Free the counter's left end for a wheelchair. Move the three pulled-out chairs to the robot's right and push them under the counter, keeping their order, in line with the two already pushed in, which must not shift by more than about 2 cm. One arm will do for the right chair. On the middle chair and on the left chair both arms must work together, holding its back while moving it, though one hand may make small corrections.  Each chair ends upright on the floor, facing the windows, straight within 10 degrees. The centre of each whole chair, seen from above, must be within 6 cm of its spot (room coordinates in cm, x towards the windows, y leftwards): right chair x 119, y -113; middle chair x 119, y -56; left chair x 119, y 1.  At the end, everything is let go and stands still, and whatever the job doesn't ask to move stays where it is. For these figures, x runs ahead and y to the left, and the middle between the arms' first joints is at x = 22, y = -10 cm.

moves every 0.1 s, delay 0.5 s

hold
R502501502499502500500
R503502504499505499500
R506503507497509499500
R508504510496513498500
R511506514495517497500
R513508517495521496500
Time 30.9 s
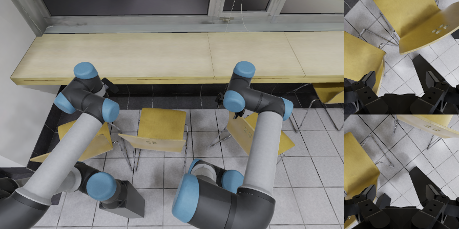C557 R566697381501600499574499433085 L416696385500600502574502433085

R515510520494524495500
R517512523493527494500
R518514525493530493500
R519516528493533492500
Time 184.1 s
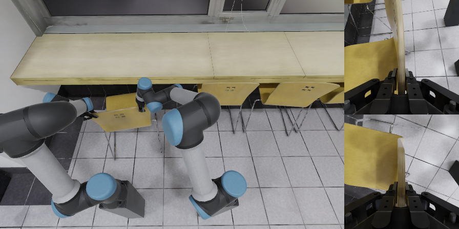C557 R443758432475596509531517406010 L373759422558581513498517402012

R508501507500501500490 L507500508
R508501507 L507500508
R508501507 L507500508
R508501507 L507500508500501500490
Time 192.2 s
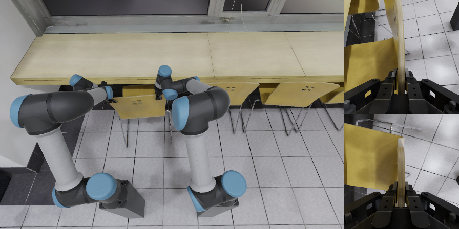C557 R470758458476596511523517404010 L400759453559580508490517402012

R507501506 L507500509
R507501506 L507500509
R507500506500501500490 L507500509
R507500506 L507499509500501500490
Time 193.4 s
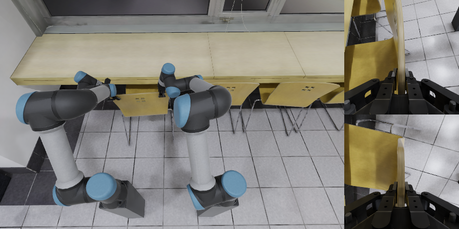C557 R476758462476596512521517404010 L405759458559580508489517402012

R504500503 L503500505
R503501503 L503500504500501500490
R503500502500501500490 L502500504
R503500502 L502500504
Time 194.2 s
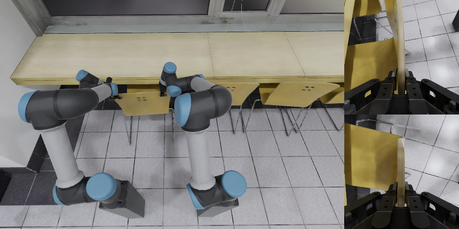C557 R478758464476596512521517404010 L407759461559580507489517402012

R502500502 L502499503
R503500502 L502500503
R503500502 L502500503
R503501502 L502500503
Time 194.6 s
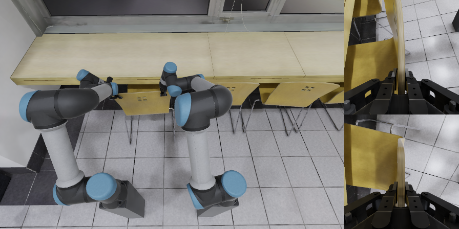C557 R478758465476596512521517404010 L408759461559580507488517402012

R502501502 L502500503
R502500501 L501500502
R501500501
hold
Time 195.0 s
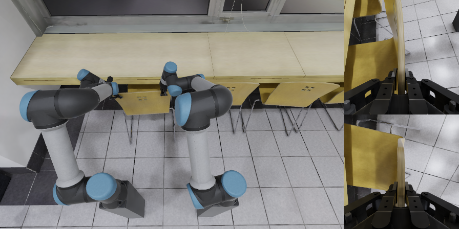C557 R479758465476596512521517404010 L408759462559580507488517402012

hold
hold
R501500501 L501500501
R502500502 L502500503
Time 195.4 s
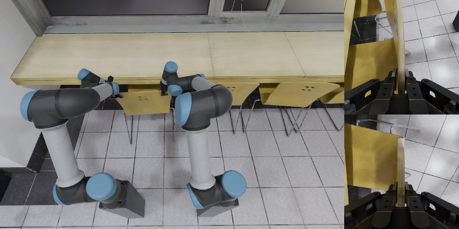C557 R480758466476596512521517404010 L409759463559580507488517402012

R504501503 L503500504
R505501504 L505500506500501500490
R506501505500501500490 L506500507
R507500506 L506500508
R507500506 L507500509
R508500507 L507499509
R508500507 L507499509
R508500507 L507500509
R508500507499501500490 L507500509500501500490
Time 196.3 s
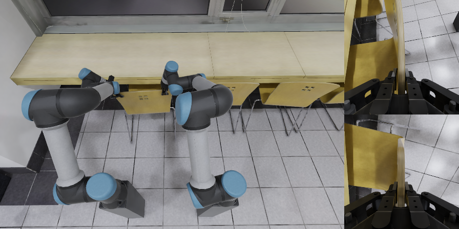C557 R481758467476596512520517404010 L410759464559580507487517402012

R508500507 L507500509
R508500507 L507500509
R508500507 L507500509
R508500507 L508500509
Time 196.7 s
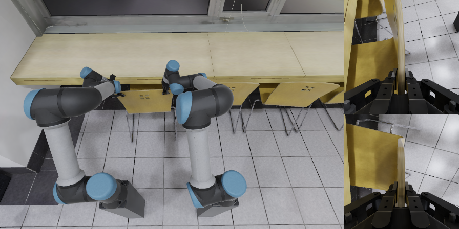C557 R483758469476596513520517404010 L412759466559580506487517402012

R508500507500501500490 L508500509
R508501507 L508500509
R508501507 L507500509500501500490
R507501507 L507500510
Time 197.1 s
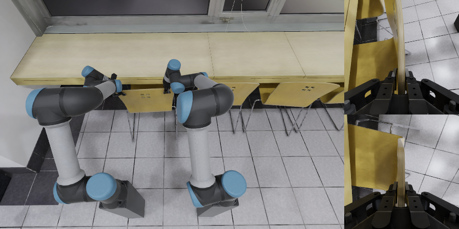C557 R485758471476596512519517403010 L414759469559580506486517402012

R507500507 L507499510
R507500507 L507499510
R508500507500501500490 L508499509
R508500507 L508500509
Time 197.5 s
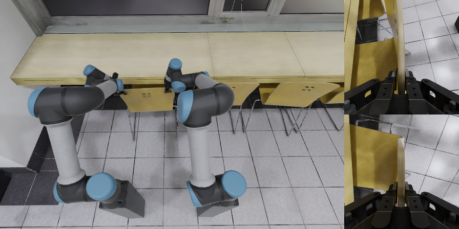C557 R487758472476596512519517403010 L416759471559580506486517402012

R508501507 L508500509500501500490
R508501507 L508500509
R508501507 L507500509
R508501507 L507500509
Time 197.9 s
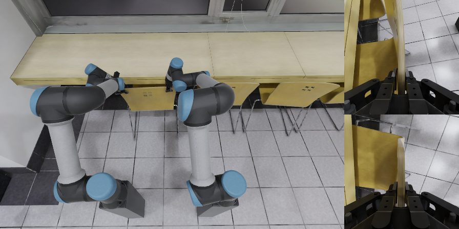C557 R488758474477596512518517403010 L418759473559580505486517403012

R508500507500501500490 L508500509
R508500507 L508499510
R508500508 L508499510500501501490
R507500508 L507499510
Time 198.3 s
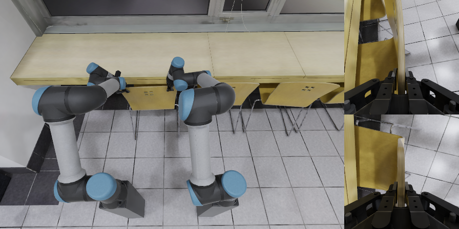C557 R490758476477596513518517403010 L420759475559580505485517403012

R507500507 L507500509
R507501507 L507500509
R508501507500501500490 L508500509
R508501507 L508500509
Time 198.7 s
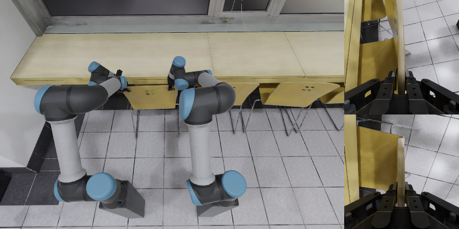C557 R492758478477596513517517403010 L422759477559580505485517403012

R508500507 L508500509500501500490
R508500507 L507499509
R507500507 L507499509
R506500506 L506499507
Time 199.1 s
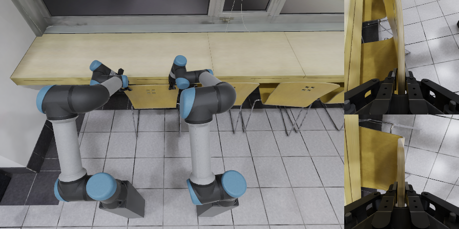C557 R494758480477596513517517403010 L423759479559581505484517403012

R505500505 L505499507
R505501505 L505499506
R505501504500501500490 L505500506
R504501503 L504500505
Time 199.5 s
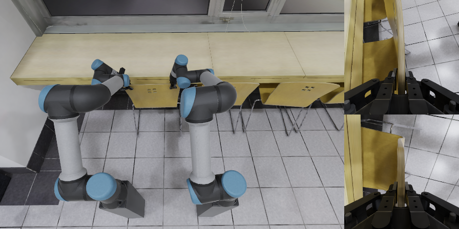C557 R496758481477596513516517403010 L425759482559581504483517403012

R504501503 L504500504
R503501503 L503500504
R503501503 L503500504
R503501503 L503500504
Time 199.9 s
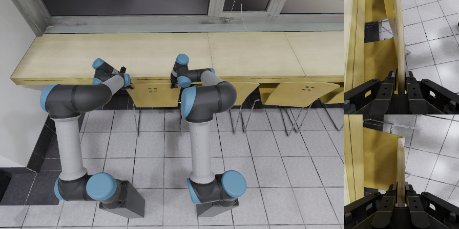C557 R497758483477596513516517403010 L427759483559581504483517403012

R503501502 L503500503
R503501502 L503500503
R502501502 L502500503500501500490
R502502502 L502500503
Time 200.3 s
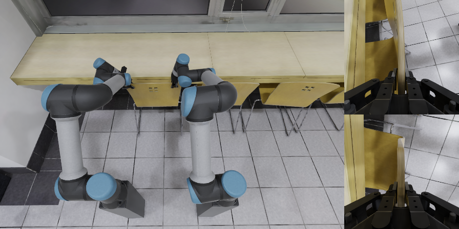C557 R498758484477596514515517403010 L428759484559581504483517403012

R502502502 L502501503
R503502502 L503501503
R503502502 L503501503
R503502502 L503501503
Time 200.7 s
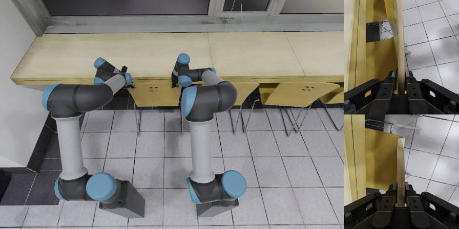C557 R499758484477596514515517403010 L428759485559581504483517403012

R503502502 L503501503
R503502502 L503501503
R502501501 L502500502
L501500501
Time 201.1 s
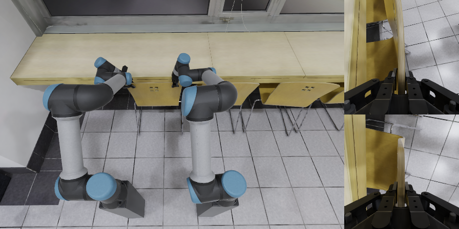C557 R500759485477596514515518403010 L429759486559581504482517403012

hold
hold
hold
R500501499499501500540 L500500500500500500540
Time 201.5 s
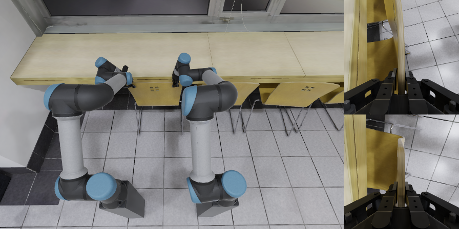C557 R500759486477596514515518403010 L430759487559581504482517403012

R500501499499501500540 L500500500500500500540
R500500499499501500540 L500499500500500500540
R500500499500501500540 L500499500500500500540
R500496499500500500540 L500495500500500500540
R499492500500500500540 L500492500500500500540
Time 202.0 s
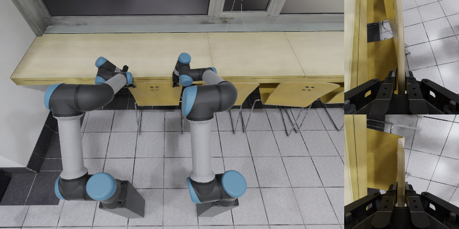C557 R500759486477596514515517403010 L430759487559581504482517403012

R498486499500500500539 L500486499500500500539
R498480499500499500534 L500481499500500500533
R498476499500499500531 L500476499500500500530
R498473499500499500519 L500474499500500500519
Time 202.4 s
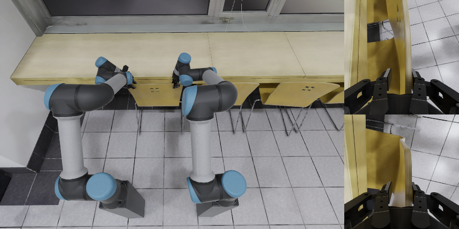C557 R501759486477596513514517402045 L430759487559581504482518403046

R497472499501499500506 L500473499500500500505
R497472499 L500472499
R497473499 L500474499
R497473499 L500473499
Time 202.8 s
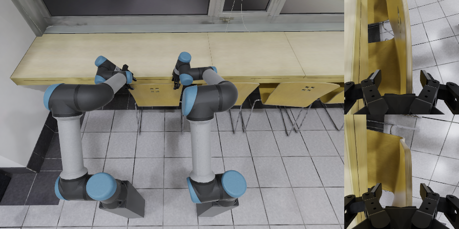C557 R501756486477597513514516402079 L430756487559581503482517403080

R497472499 L500473499
R497472499 L500473499
R497471499 L500472499
R497471499 L500472499
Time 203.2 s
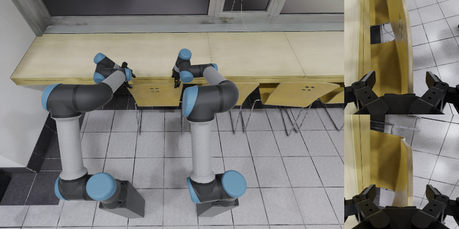C557 R501751486477597513514517402084 L430751487559581503482517403085

R497471499 L500472499
R497473499 L500473499
R497479499 L500479499
R497484499 L500485499
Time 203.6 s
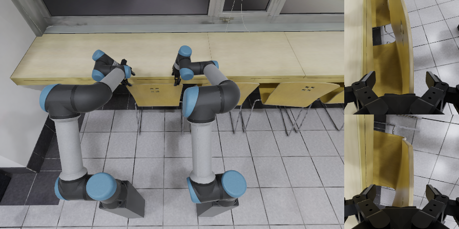C557 R501745486478597513514517402084 L430745487559581503482517403085

R497489499 L500490499
R497493499 L500494499
R497494498 L500496499
R497495498 L500498499
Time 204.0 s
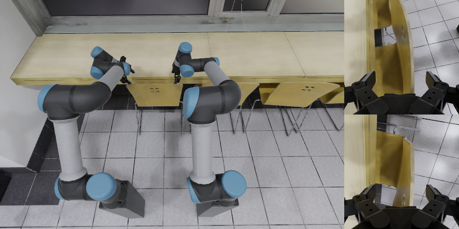C557 R501739486478597513514517402084 L430739487559581503482517403085

R497496498
R497497499
R497499499 L500502500
R498501499 L500503500
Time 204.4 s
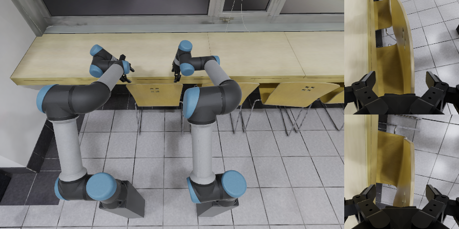C557 R501738486478597513514517402084 L430737487559581503482517403085

R498501499 L500503500
L500503499
L500503499
L500503499
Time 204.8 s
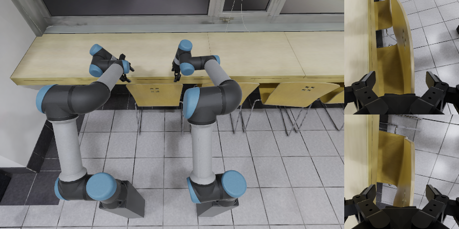C557 R501736486477596514515517403084 L430736487559581504482518403085

L500502499
hold
hold
hold
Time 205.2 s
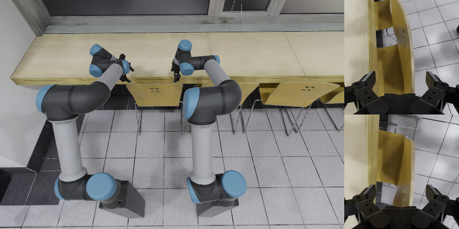C557 R500736486477596514515517403084 L430736487559581504482518403085

hold
hold
hold
hold
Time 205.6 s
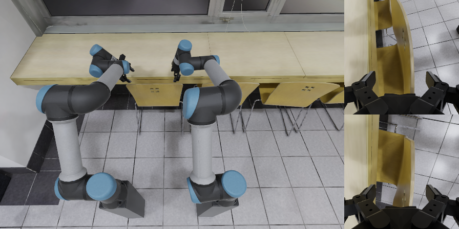C557 R500736486477596514515517403084 L430737487559581504482518403085

hold
hold
hold
hold
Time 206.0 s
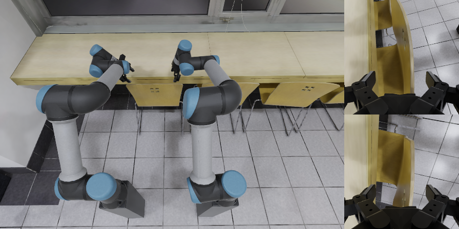C557 R500736486477596514515517403084 L430737487559581504482517403085

hold
hold
hold
hold
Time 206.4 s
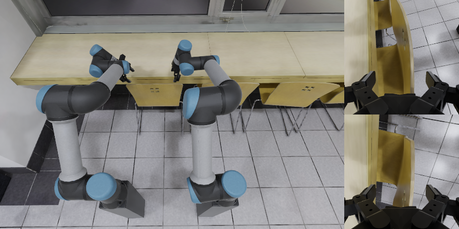C557 R500736486477596514515517403084 L430737487559581504482517403085

done
